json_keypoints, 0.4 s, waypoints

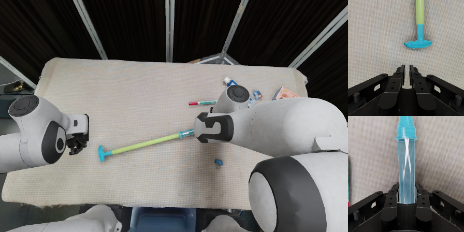R 445 -203 26, 1 0 -100, -94 -35 -1, 25. L 294 344 106, -6 -3 -100, -96 -26 6, 10. Camera 151 -18 863, 36 1 -93, 8 -100 2
{"right": {"points": [443.6, -203.3, 145.9, 466.3, -195.5, 26.2, 424.3, -211.0, 25.6]}, "left": {"points": [301.6, 347.3, 225.6, 280.2, 340.4, 106.8, 308.7, 348.0, 104.9]}}

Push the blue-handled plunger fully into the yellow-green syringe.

{"right": {"points": [437.9, -198.7, 141.9, 447.7, -196.8, 21.9, 428.4, -202.1, 21.9]}, "left": {"points": [296.8, 359.7, 200.6, 275.5, 353.7, 81.9, 300.3, 360.5, 79.9]}}
